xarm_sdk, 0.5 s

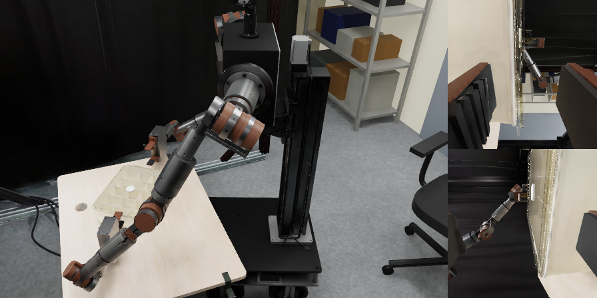R 491 -96 108, 25 97 0, 1 0 -100, 72. L 542 281 88, -7 -100 0, -1 0 100, 35. Base. Camera 135 1371 1153, 1 -83 -56, -100 -2 0
right.set_servo_cartesian([491.3, -95.9, 107.6, -90.1, -0.5, -14.2])
right.set_gripper_position(848)
left.set_servo_cartesian([542.3, 280.7, 88.1, 89.8, -0.5, -4.2])
left.set_gripper_position(417)
base.move(0.0, 0.0, 0.0)

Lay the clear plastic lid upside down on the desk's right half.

right.set_servo_cartesian([490.4, -94.7, 104.7, -90.2, -0.2, -14.2])
left.set_servo_cartesian([541.7, 275.9, 87.8, 89.5, -0.5, -4.3])
left.set_gripper_position(408)
